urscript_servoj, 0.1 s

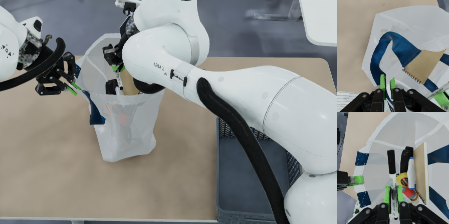R joints 32 19 8 -84 14 128 16, 572 109 277, 21 46 -86, 34 -86 -38, 9. L joints -4 -8 -4 -120 -29 120 -39, 535 230 228, 9 -43 -90, 66 -65 38, 7. Camera -97 -26 1045, 56 0 -83, 0 -100 0
servoj([0.5634, 0.3401, 0.1451, -1.4642, 0.2391, 2.2363, 0.2817]) # right
rq_move(226) # right
servoj([-0.0628, -0.1318, -0.0757, -2.0933, -0.5098, 2.0877, -0.6799]) # left
rq_move(232) # left

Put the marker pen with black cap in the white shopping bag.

servoj([0.5642, 0.3446, 0.1452, -1.4963, 0.2415, 2.2772, 0.2790]) # right
rq_move(255) # right
rq_move(255) # left
